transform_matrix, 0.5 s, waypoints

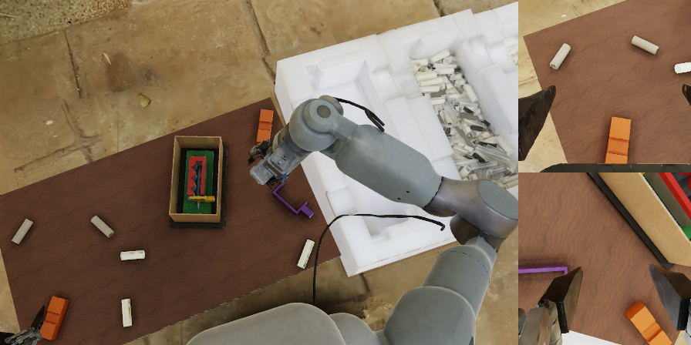R 443 -111 314, 10 34 -94, 82 51 27, 58. L 296 461 362, 75 -29 -60, -37 -93 -1, 101. Camera 98 -5 1447, 29 -9 -95, -29 -96 0
right matrix: -0.566 0.819 0.097 0.443 0.793 0.507 0.338 -0.111 0.228 0.268 -0.936 0.314; gripper: 0.058
left matrix: 0.554 -0.368 0.747 0.296 -0.225 -0.930 -0.292 0.461 0.801 -0.006 -0.598 0.362; gripper: 0.101

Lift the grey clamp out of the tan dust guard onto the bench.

right matrix: -0.905 0.425 0.004 0.497 0.424 0.902 0.073 0.006 0.027 0.068 -0.997 0.293; gripper: 0.057
